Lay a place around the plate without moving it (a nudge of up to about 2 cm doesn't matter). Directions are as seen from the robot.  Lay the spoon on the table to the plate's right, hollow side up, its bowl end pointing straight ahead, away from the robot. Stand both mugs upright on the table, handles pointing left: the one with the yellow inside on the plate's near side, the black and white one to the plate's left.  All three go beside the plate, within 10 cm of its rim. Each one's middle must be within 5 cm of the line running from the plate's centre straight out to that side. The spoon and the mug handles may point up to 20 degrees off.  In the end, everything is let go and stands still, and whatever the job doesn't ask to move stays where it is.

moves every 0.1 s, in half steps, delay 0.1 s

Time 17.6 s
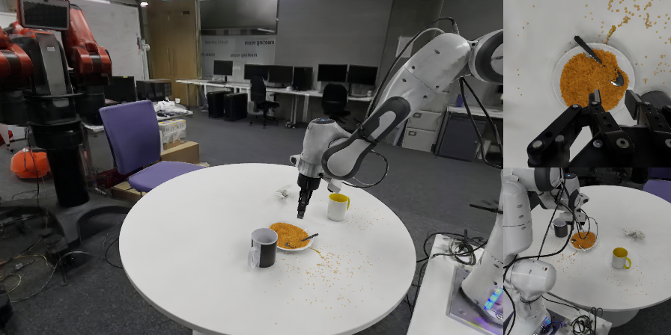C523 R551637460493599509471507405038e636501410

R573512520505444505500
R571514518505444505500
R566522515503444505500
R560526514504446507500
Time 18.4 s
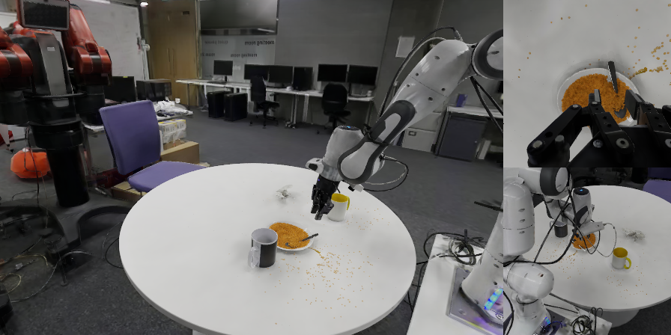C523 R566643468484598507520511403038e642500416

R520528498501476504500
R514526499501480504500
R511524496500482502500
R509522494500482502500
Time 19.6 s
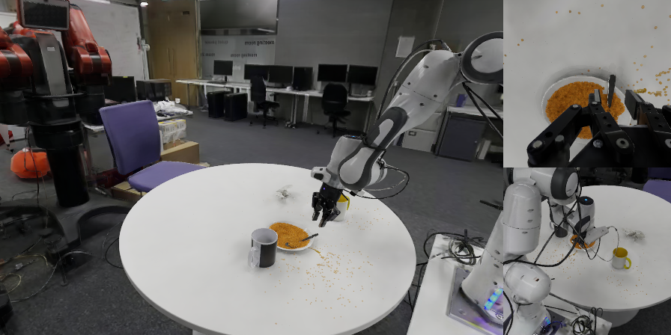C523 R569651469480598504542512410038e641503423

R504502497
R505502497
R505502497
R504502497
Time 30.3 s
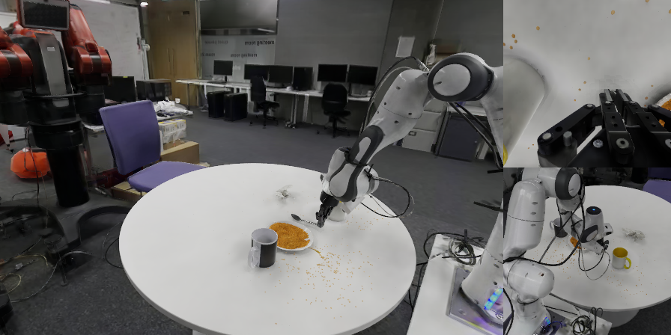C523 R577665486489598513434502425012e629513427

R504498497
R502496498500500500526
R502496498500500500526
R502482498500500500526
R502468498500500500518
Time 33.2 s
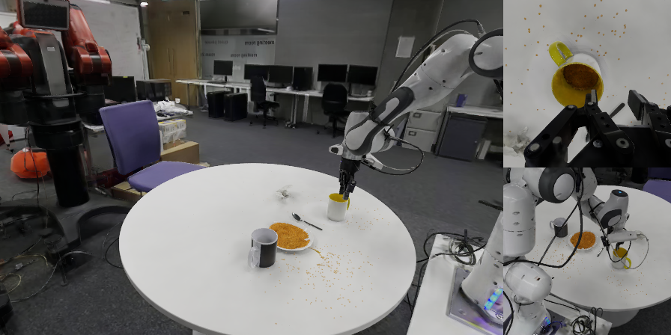C523 R600638499498600500499500400046e650499421

R505504515499496496500
R505504515
R505504513
R502504510
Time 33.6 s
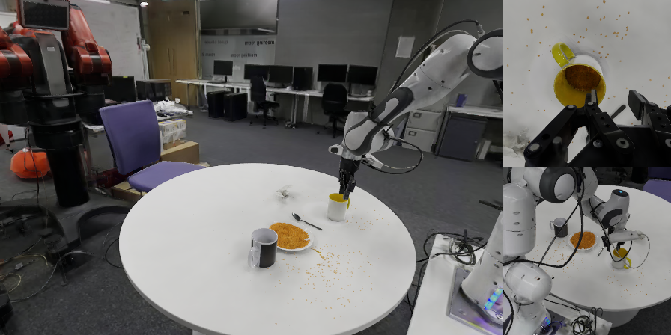C523 R601638500499600500501500400046e650499422

R499502504
hold
R497500496
R499498496
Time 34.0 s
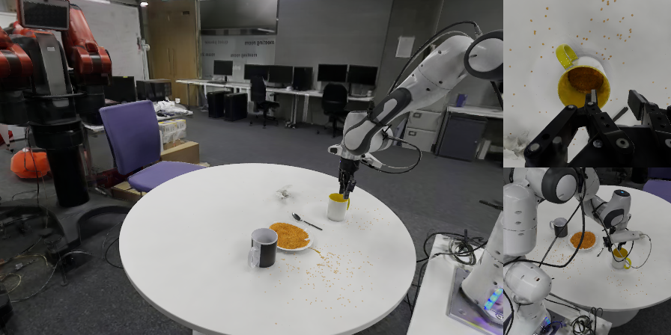C523 R601638501500600500501500400046e649500423

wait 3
R500520498
R500536498
R498548500
R496550503
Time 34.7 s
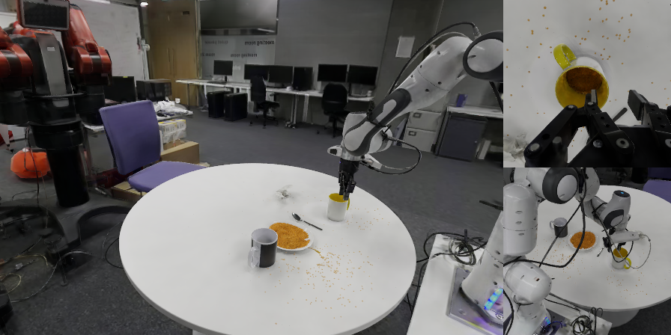C523 R602640501501600499502499400046e649501424

R495546507
R493540507
R492532510
R490528510
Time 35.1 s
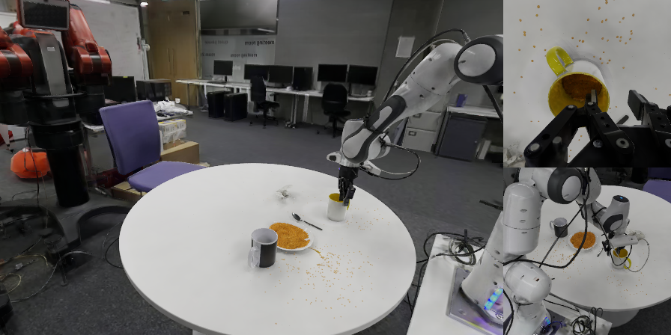C523 R602646500502600498502498400046e646503427

R490526510
R490524510
R489524508
R489518508
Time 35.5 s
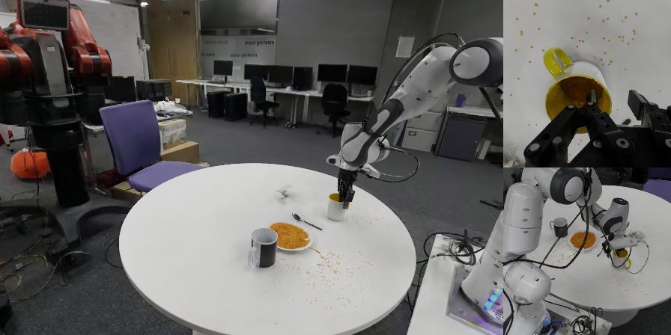C523 R602649500502600498502498400046e645504428

R489512508
R492508510
R492506510
R493506507
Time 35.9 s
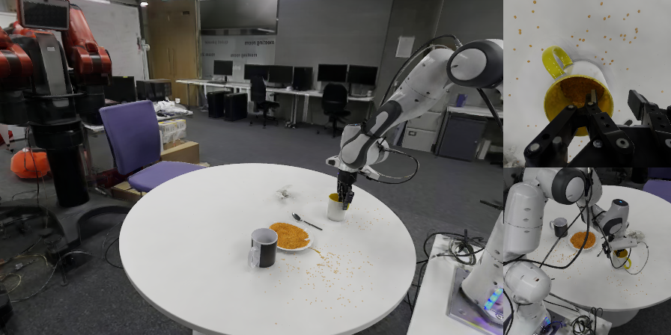C523 R602651500501600499502499400046e644505429

R495504505
R498502502
R498500500
hold
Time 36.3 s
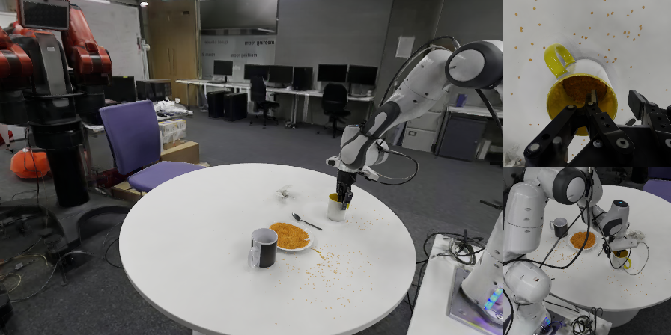C523 R601651501500600500501500400046e644506430

hold
R500500498500500500460
R500500498500500500460
R502500498500500500460
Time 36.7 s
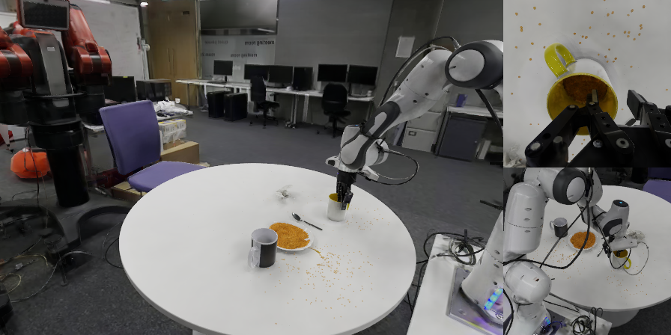C523 R601651501500600500501500400038e644506430

R502500498500500500466
R502500498500500500476
R502500498500500500486
R502500498500500500494
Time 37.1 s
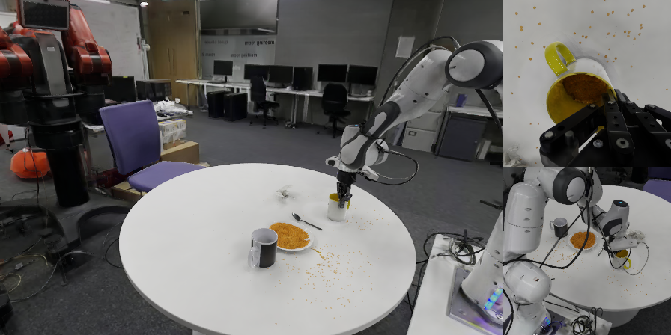C523 R601651501500600500501500400006e644506430

R502500498500500498495
R502500498500500498495
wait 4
R502488498
R502476498
R502446498
R502416500
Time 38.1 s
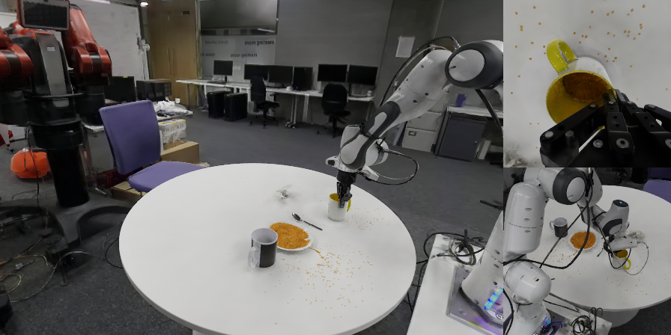C523 R601651501500600500502500400005e644505429

R502418502
R503430504
R507454503
R508472500
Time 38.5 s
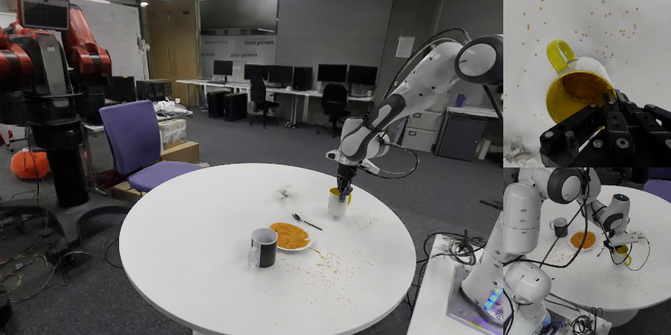C523 R600644501500600499502499400005e647503426

R508480498
R506482499
R504484499
R502490498
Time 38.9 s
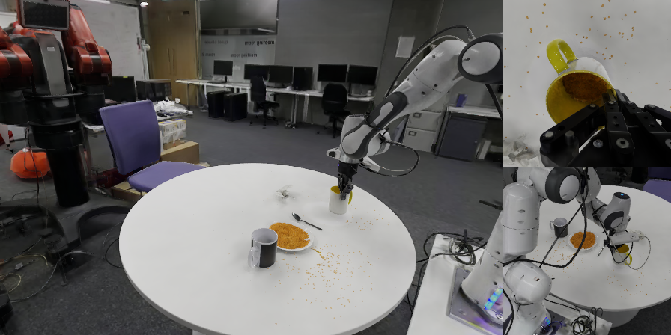C523 R601642501501600499502499400005e648502425

R502494498
hold
hold
hold
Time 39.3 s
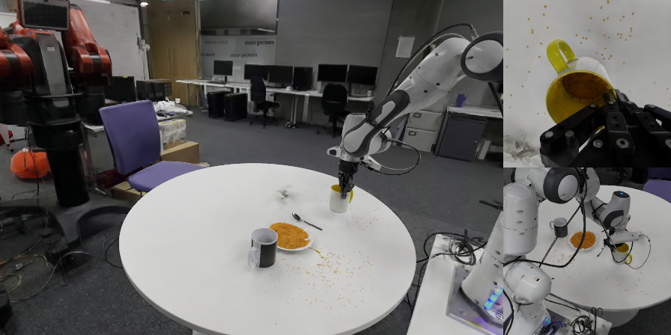C523 R601640501501600500501500400005e648501424

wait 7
R493496495500510502495
R487490488500520502495
R476488474500534502495
R470486463500544502495
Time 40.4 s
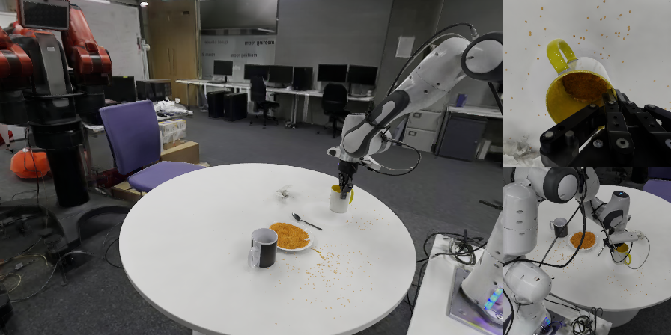C523 R600640500501600500496500400005e648501424

R466486454500550500495
R465488450500552500495
R467490450500554500495
R471492451500556500495
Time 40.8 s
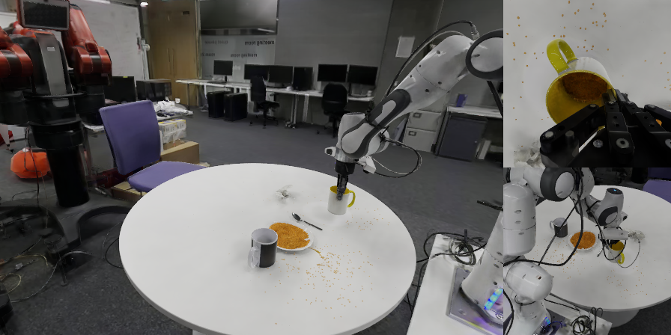C523 R594639495501600500472500404005e647500421

R474492454500556500495
R475494456500556502495
R473494459500556502495
R473496459500556502495
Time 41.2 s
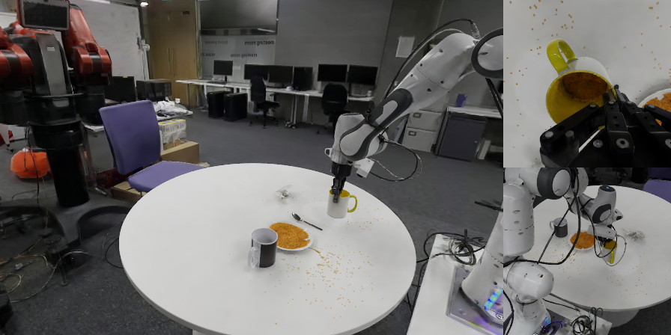C523 R589638488501600499446500416005e646499418

R472496461502556502495
R472498463502556502495
R474498464502556502495
R475498466502556502495
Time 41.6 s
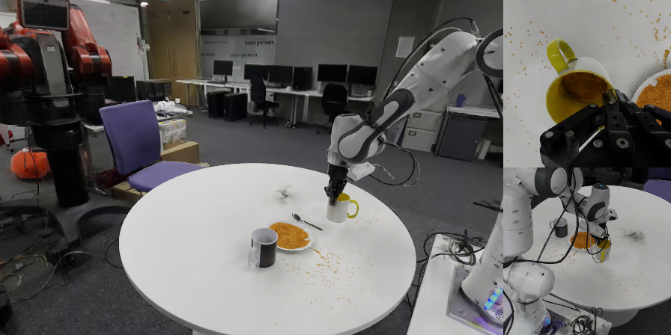C523 R585638482501600499424500435005e646498415

R477498468502556502495
R477498468502556502495
R477498468502556502495
R477500468502556502495
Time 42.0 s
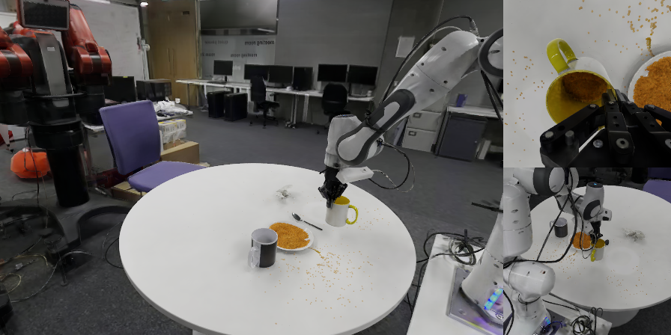C523 R581638476501600499409501459005e645498413

R479500470502556502495
R481500469502556502495
R484500471502556502495
R484498471502554502495
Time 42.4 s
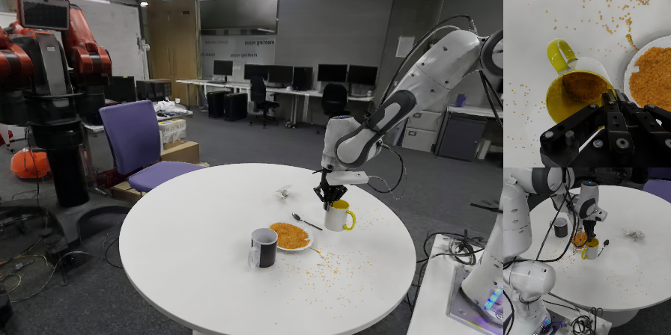C523 R577638471501600499401501486005e644498411

R486498470502554502495
R485498468502556502495
R487500468503556504495
R489500468503556504495
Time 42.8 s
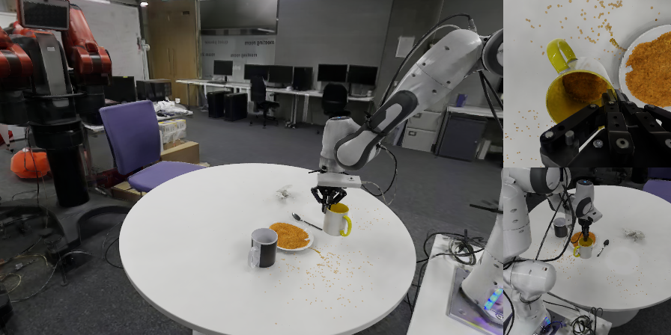C523 R574638467501600499401501514005e643498410

R491500467500556502495
R493498467500556502495
R493498467500556502495
R493498467500556502495
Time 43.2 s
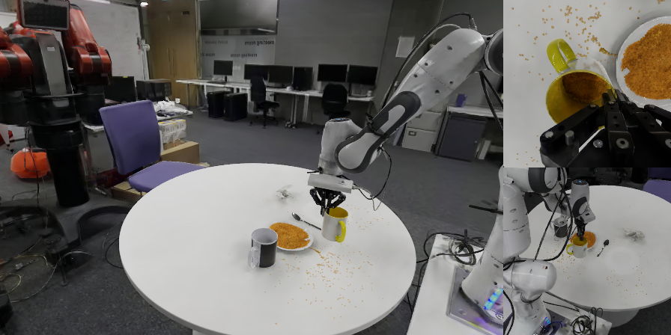C523 R572638462501600500409501541005e643497408

R495498464500556502495
R497498464500556502495
R499508465502556502495
R500516469502556502495
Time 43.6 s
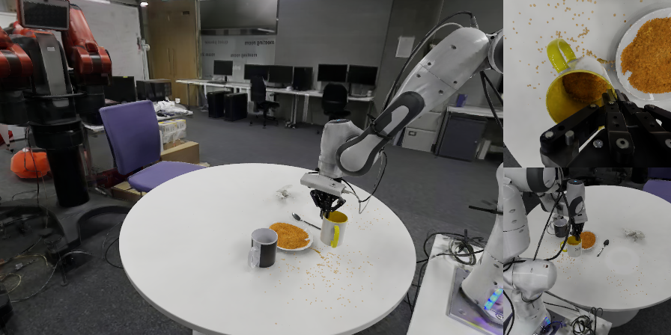C523 R570638457501600499424501565005e643497406

R504530479502556502495
R508540488500554502495
R507534496500538502495
R507538503500536502495
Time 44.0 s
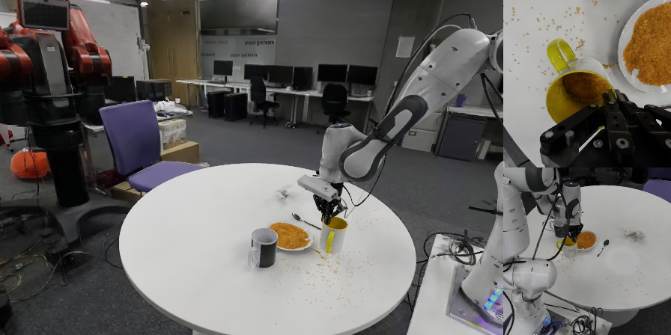C523 R571641453501600500444501583005e642497405

R503538504500534502495
R501536504500532502495
R498536502498522502495
R498534502498514502495
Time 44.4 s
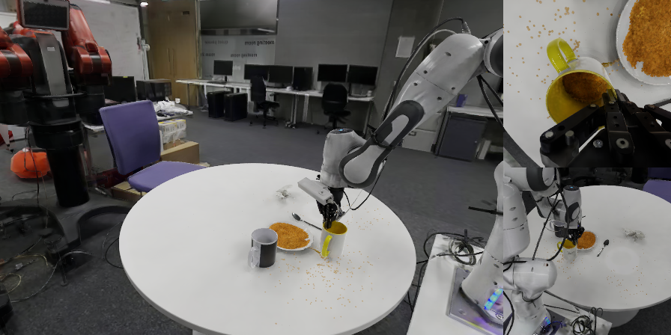C523 R573645453502600500458500591005e640498406

R496532503498508502495
R494530501500506502495
R494530501
R494526501
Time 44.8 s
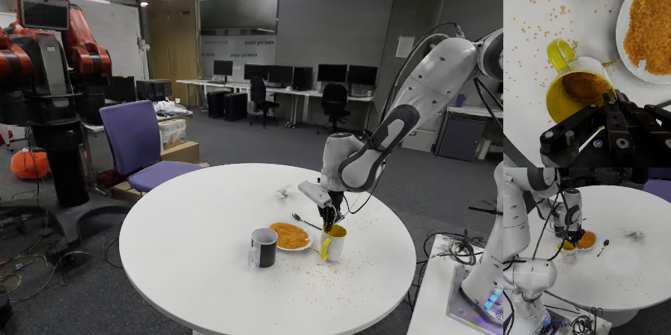C523 R573648453502600500461501592005e638499406

R492522500
R492516500
R491512498
R489510498
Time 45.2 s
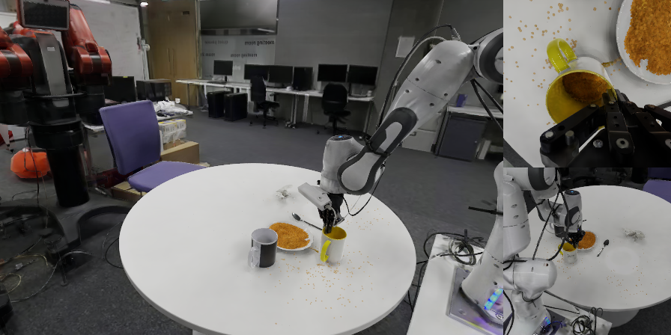C523 R573649454502600500461500592005e636500406

R489510498
R491510498
R494508499
R496504503
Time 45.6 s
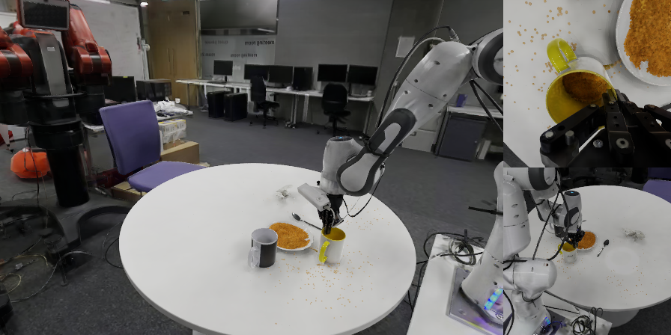C523 R573650453501600500463500593005e635501406

R497502505
R499498504
R499498504
hold
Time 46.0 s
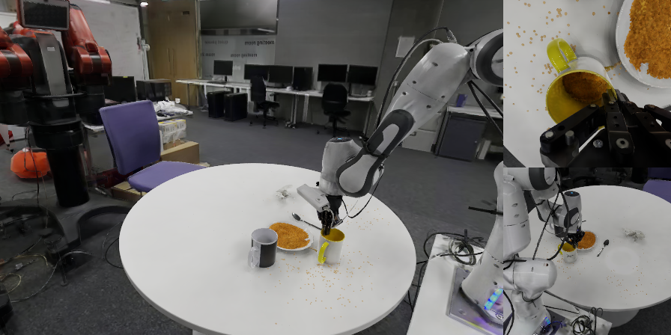C523 R572651453501600500463500593005e635501406

hold
hold
hold
hold
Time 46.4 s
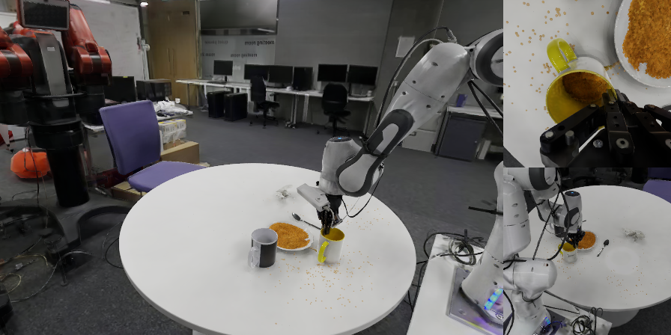C523 R572651454500600500462500593005e635501407

hold
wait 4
R502498500500500500540
R502498498500500500540
R502488498500500500539
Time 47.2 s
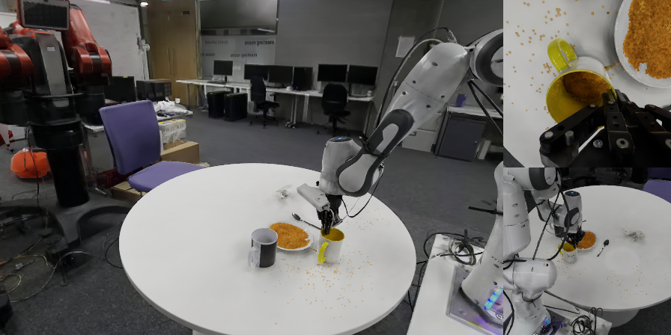C523 R572651454500600500462500593011e635501407

R504480497500500500530
R505458497500500500521
R507436496500500498512
R510408498
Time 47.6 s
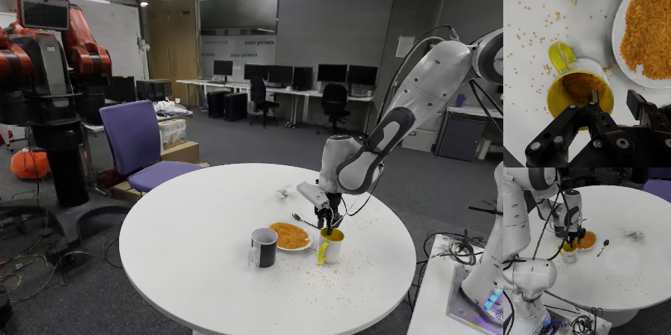C523 R571648454499600500462500592044e637500406

R512388498
R513382495
R513384491
R514420491
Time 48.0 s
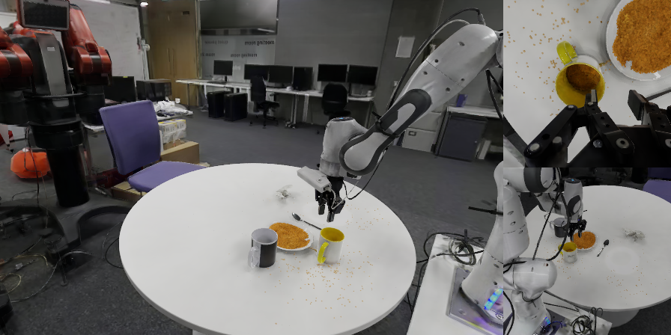C523 R570633455499600500461500592046e647495404

R514456491
R515488493
R515504493
R515510493
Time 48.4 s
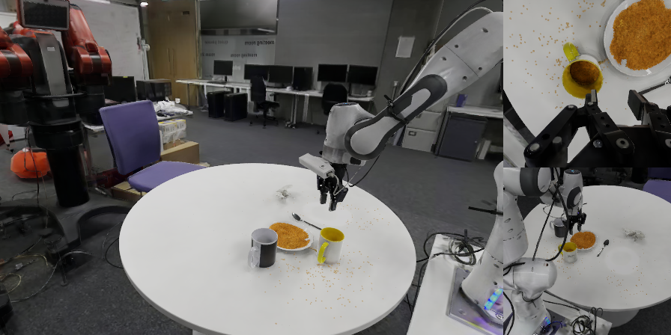C523 R571625454499600499461500592046e654493403

R511508494
R505504497
hold
hold
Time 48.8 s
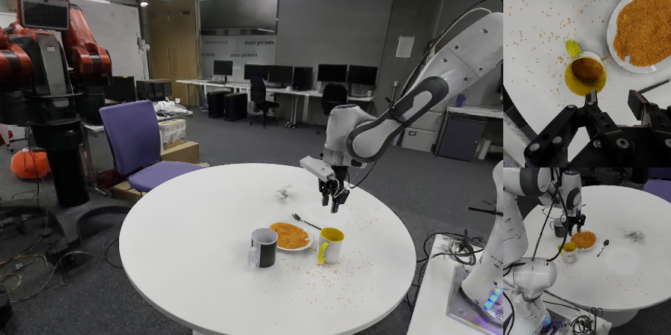C523 R572626453501600500462500593046e654493402

hold
hold
hold
hold
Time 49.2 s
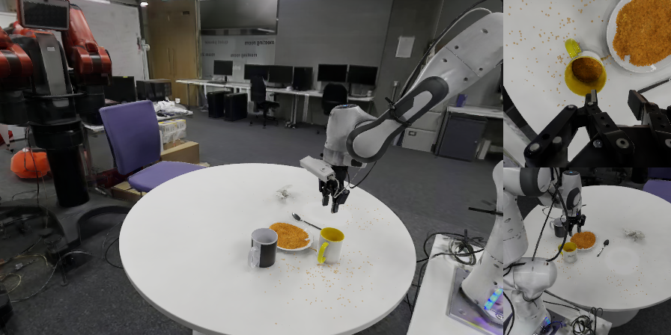C523 R572626453501600500462500593046e654493402

hold
hold
hold
hold
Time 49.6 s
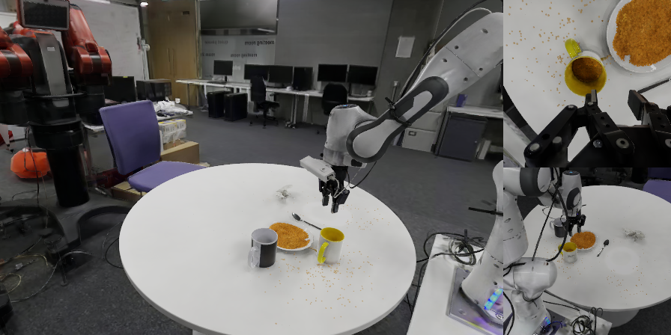C523 R572626453501600500462500593046e654493402

hold
hold
hold
hold
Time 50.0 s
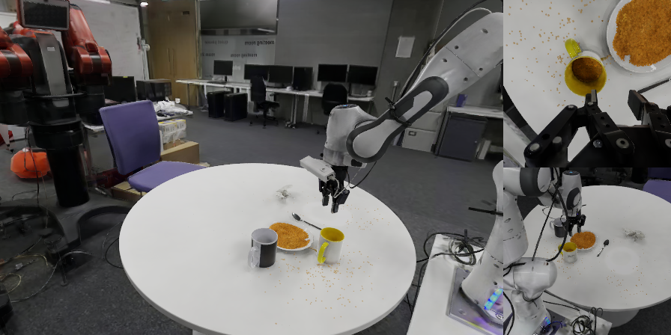C523 R572626453501600500462500593046e654493402

done
